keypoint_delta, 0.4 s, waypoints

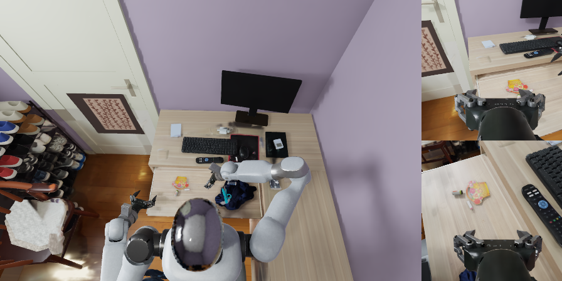R -44 1333 538, -43 88 20, 43 0 90, 101. L -381 1220 415, 21 57 79, 96 2 -28, 102. Camera 1422, -1 85 53, 100 2 0

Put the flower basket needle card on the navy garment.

R350534522526503454464503483 L500500500504500499496500501
